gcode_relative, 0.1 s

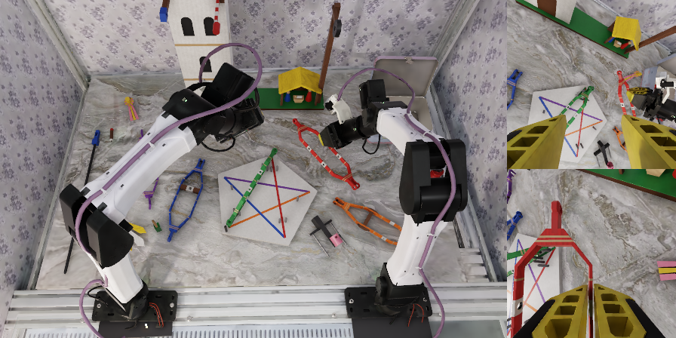R 425 -185 86, 26 61 -75, 58 -72 -39, 4. L 358 33 258, 53 -26 -81, 22 -88 43, 53. Camera -152 2 953, 49 1 -87, -1 -100 -2

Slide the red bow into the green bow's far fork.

T1 G91 G1 X2.5 Y5.2 Z5.8 A1.7 B1.0 C-1.2 S0.0
T2 G91 G1 X0.2 Y-14.0 Z-0.8 A-1.7 B0.0 C0.2 S52.0
